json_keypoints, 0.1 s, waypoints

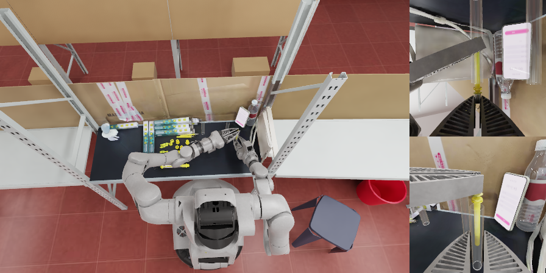R 518 -192 87, 87 23 -42, 26 -97 0, 20. L 519 -185 183, 42 -91 -4, 91 42 3, 8. Camera -173 45 1453, 46 -2 -89, -5 -100 0
{"right": {"points": [413.0, -220.5, 137.6, 512.7, -172.8, 86.6, 523.1, -211.8, 86.6]}, "left": {"points": [468.5, -75.7, 187.3, 531.7, -178.6, 183.0, 506.0, -190.4, 182.3]}}

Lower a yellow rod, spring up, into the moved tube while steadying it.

{"right": {"points": [413.6, -220.4, 137.5, 514.1, -175.5, 86.7, 523.1, -209.3, 86.7]}, "left": {"points": [467.2, -75.8, 181.6, 528.1, -179.8, 177.1, 507.0, -189.5, 176.6]}}
